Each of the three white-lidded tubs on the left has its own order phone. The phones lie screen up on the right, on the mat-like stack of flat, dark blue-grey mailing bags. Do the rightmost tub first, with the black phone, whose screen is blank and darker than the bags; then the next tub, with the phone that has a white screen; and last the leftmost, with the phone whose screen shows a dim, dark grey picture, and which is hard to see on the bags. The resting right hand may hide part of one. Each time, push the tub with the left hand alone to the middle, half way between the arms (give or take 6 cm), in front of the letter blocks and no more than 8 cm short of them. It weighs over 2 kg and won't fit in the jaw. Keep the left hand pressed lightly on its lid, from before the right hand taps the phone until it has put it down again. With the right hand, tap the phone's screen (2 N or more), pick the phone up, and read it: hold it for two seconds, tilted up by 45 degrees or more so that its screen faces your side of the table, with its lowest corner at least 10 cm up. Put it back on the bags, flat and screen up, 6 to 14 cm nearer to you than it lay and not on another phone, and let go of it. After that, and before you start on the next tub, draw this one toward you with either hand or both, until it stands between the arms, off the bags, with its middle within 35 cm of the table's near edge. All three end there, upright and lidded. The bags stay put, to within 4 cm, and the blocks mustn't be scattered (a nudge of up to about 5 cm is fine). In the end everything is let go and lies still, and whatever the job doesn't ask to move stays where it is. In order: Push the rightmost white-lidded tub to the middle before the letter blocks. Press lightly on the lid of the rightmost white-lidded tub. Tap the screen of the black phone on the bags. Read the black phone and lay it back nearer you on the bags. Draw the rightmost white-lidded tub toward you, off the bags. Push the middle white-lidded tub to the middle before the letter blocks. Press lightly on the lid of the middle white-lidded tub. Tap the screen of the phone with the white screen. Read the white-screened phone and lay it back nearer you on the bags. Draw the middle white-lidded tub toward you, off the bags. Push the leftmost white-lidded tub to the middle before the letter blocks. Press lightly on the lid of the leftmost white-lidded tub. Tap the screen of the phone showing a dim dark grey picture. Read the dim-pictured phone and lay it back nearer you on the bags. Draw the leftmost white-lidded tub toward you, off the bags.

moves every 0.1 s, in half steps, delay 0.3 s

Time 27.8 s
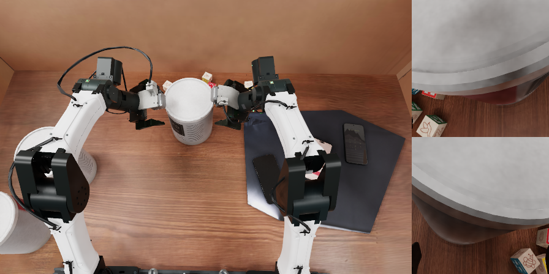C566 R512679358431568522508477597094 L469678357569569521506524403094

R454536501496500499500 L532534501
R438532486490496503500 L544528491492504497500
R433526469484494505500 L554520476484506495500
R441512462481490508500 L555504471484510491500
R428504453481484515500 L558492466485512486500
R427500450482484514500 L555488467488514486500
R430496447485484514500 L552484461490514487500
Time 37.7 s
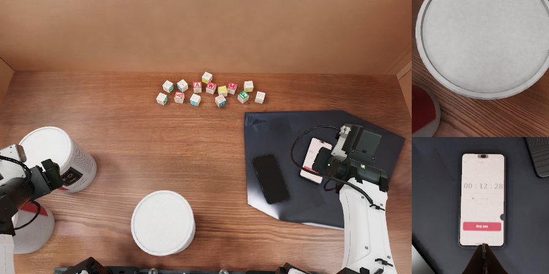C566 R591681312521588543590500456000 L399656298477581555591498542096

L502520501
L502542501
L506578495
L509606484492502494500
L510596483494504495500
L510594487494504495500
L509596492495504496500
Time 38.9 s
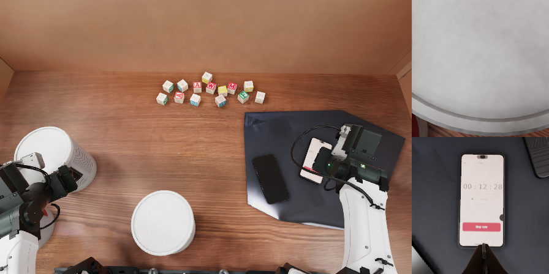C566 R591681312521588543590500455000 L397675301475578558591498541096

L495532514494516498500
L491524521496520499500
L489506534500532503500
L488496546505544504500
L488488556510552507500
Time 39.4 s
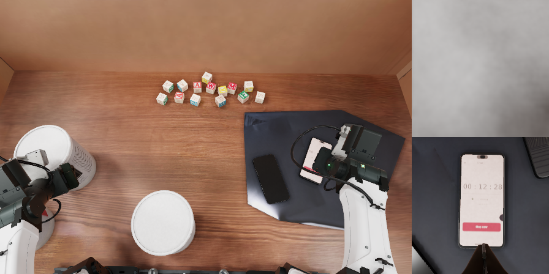C566 R591681312521588543590500455000 L396680305479579558593499536096

L490478563514560508500
L500478563512564507500
L508476562514568505500
L515476559515570504500
L522476560516572502500
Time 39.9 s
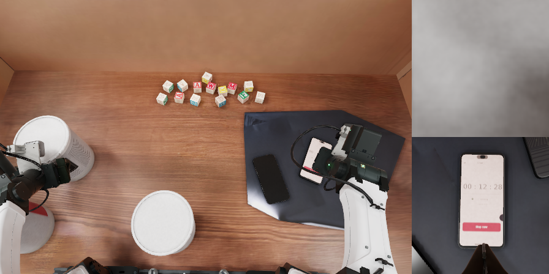C566 R591681312521588543590500455000 L389680313490579560599501514096

L531476561516574499500
L540476560517576498500
L548476562518578496500
L554478561520578493500
L562478560522576491500
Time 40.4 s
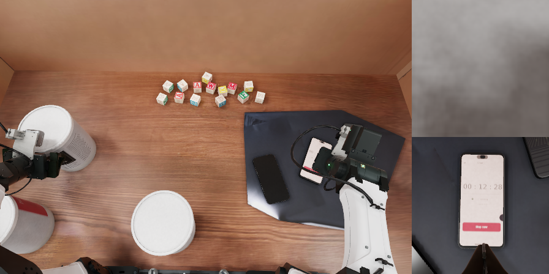C566 R591681312521588543590500455000 L386680322507581558598504482096

L570478560523576490500
L580478560521576489500
L588478562522578487500
L601478562524578485500
L607480561524576485500
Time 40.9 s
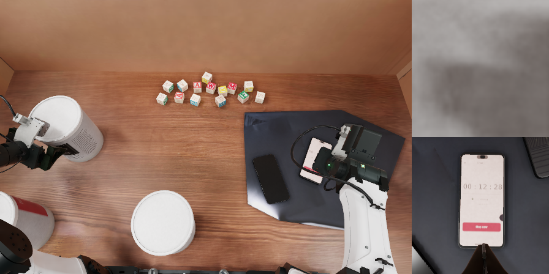C566 R591681312521588543590500455000 L387680330526582551586504449096

L619480558523574483500
L623482556522572481500
L631482549520568480500
L635484544517564480500
L616486533516552479500
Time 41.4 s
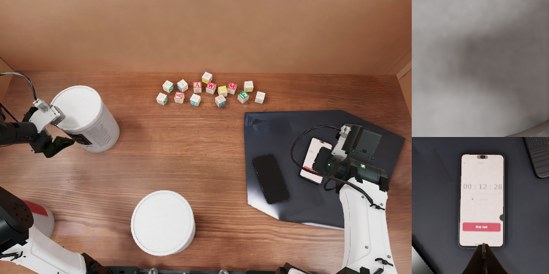C566 R591681312521588543590500455000 L398679341544581539560506421096

L618488527513546480500
L619488522511542478500
L614490519509538479500
L625492514506538479500
L631494509504536478500
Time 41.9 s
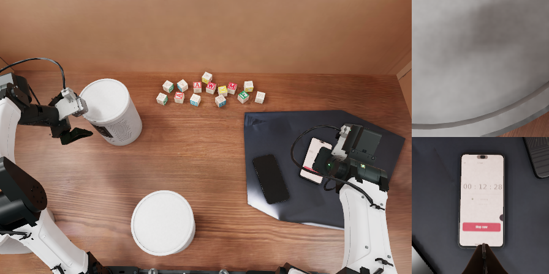C566 R591681312521588543590500455000 L414678348554579529536510407096

L625494507503534480500
L629496502501532478500
L630496504501530478500
L620496501499528479500
L624496499497526480500
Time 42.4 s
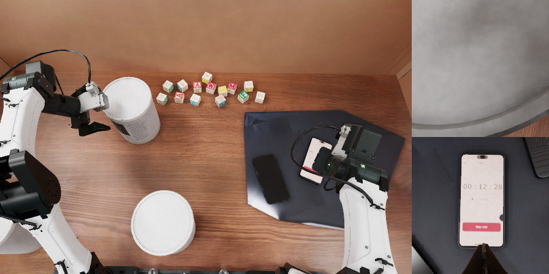C566 R591681312521588543590500455000 L430677353558579522520512403096

L626498496496524479500
L620498491495520481500
L626498490493520480500
L627498488492520481500
L605500487492516481500
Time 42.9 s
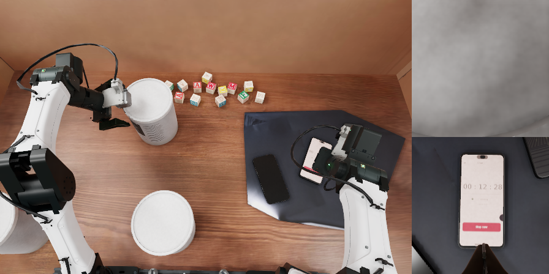C566 R591681312521588543590500455000 L446677355560578517508515401096

L605500484492514481500
L606500483490512480500
L612500485492512481500
L619500485490514483500
L623500483489514482500
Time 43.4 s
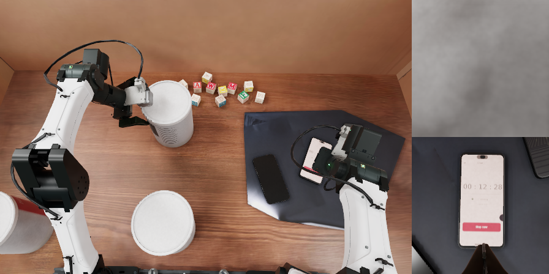C566 R591681312521588543590500455000 L460677356561578513502515401096

L625502482489514482500
L569502482488508486500
L514504485487504490500
L471490485488498493500
L448476489492494494500
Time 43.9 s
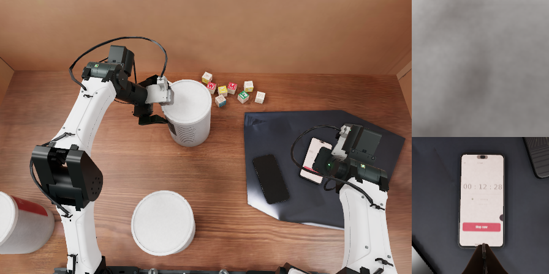C566 R591681312521588543590500455000 L476677357562578511497516401096

L460434490497486490500
L478390486501480486500
L519366479502472481490
L545354477504466478490
L568394476494458478475
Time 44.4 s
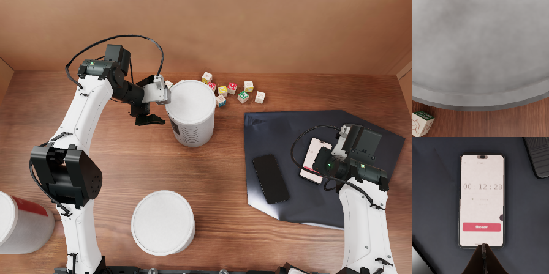C566 R591681312521588543590500455000 L470674356561579509503509400096

L587454468479456479479
L578518474465456483480
L553548483460458487489
L528544489464462491495
L508536489475474493500
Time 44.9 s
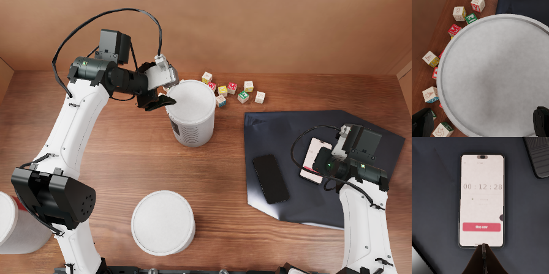C566 R591681312521588543590500455000 L484655356566570528526514404061

L498534486482484497500
L495534481488492499500
L495526481491496498500
L496518479494498498500
L497514480
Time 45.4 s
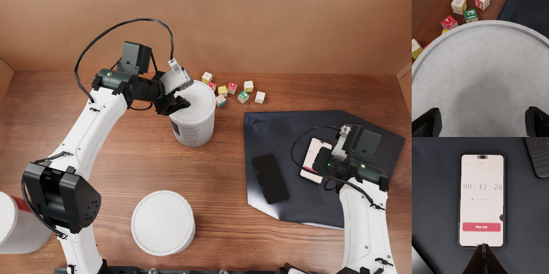C566 R591681312521588543590500455000 L488664357563572529541501409056

L496520479493500500500
L496526479493500500500
L497530478493502500500
L495530476492502501500
L495530476489502502500
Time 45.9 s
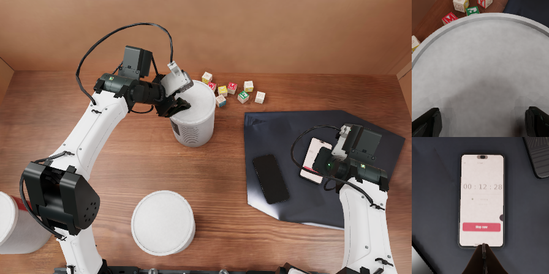C566 R591681312521588543590500455000 L488665357564571531542502409056

L495530476489502502500
L495530476489502502500
L495530476489502502500
L495530476489502502500
L495528481489500504500
L495528481489500504500
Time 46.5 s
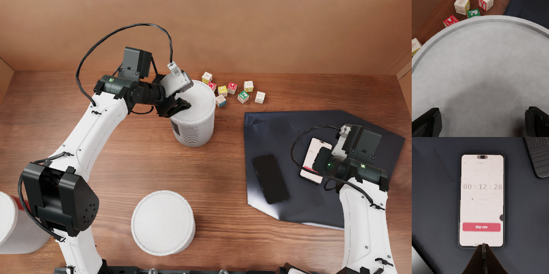C566 R591681312521588543590500455000 L488665357564570532542502409056

L494528485490500503500
L496526489492500504500
L494526491492500504500
L495526494494500505500
L495524494494500505500
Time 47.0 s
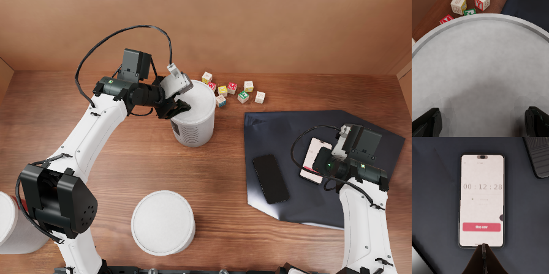C566 R591681312521588543590500455000 L488665355565570531542501409056

R508520513493500502500 L495524494494500505500
R513540525485500506500 L495524494494500505500
R522570544476500512500 L495524494494500505500
R527588553472500514500 L495524494494500505500
R527598553472500514500 L495524494494500505500
R527598551472500514500 L495524494494500505500
R519582532478500513500 L495524494494500505500
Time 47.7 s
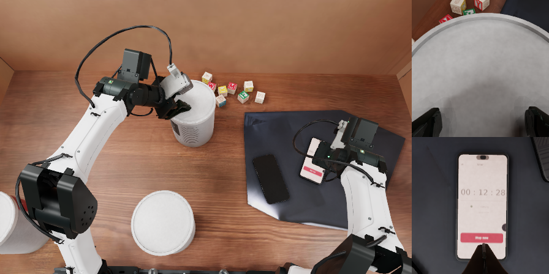C566 R595690320517593533589500455000 L488665355565570531542501409056

R511566518482500511500 L495524494494500505500
R502544501486500509500 L495524494494500505500
R498532499490498507500 L495524494494500505500
R496528495490498507500 L495524494494500505500
R496528495490498507500 L495524494494500505500
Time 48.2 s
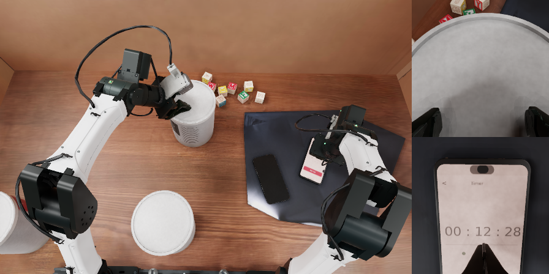C566 R599707327510598518589499455000 L488665355565570531542501409056

R496532495490498507500 L495524494494500505500
R495532494491498508500 L495524494494500505500
R493532490492498507500 L495524494494500505500
R492532487492498507500 L495524494494500505500
R492532484491498506500 L495524494494500505500
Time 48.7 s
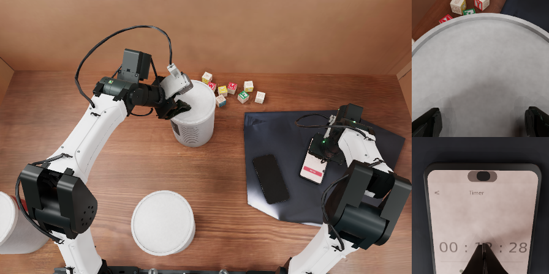C566 R599710328509599515589499455000 L488665355565570531542501409056

R492532484491498506500 L495524494494500505500
R492532484491498506500 L495524494494500505500
R492532484491498506500 L495524494494500505500
R492530484491498506500 L495524494494500505500
R492532484491498506500 L495524494494500505500
R492504484491498506500 L495524494494500505500
R492476484491498506500 L495524494494500505500
R490464483494498505540 L495524494494500505500
R493456490500498503540 L495524494494500505500
R491460488502498501540 L495524494494500505500
R490456487504498501540 L495524494494500505500
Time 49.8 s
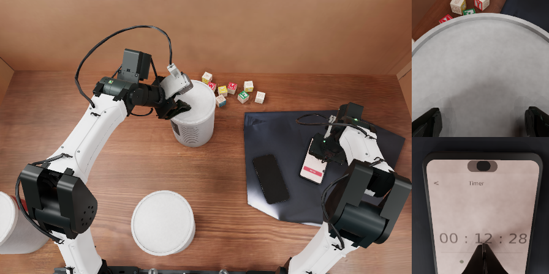C566 R599708326506599510589499455018 L488665355565570531542501409056

R492460491508498499540 L495524494494500505500
R491468488507498500526 L495524494494500505500
R489488484502498501511 L495524494494500505500
R488504483 L495524494494500505500
R489514484 L495524494494500505500
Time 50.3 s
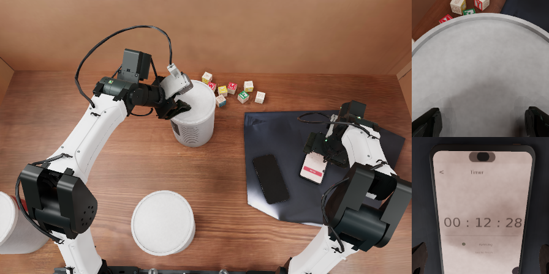C566 R598704325506599511589499455092 L488665355565570531542501409056

R491522486 L495524494494500505500
R491528486 L495524494494500505500
R489534484 L495524494494500505500
R489538482 L495524494494500505500
R489542479495500504500 L495524494494500505500
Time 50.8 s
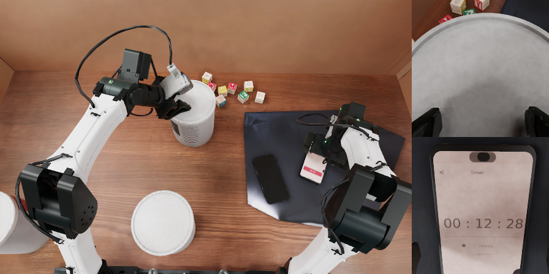C566 R598706325507599512589499455095 L488665355565570531542501409056

R487542478494500505500 L495524494494500505500
R487542478491500506500 L495524494494500505500
R487534478491498506467 L495524494494500505500
R489528479494498505467 L495524494494500505500
R487524480494500505485 L495524494494500505500
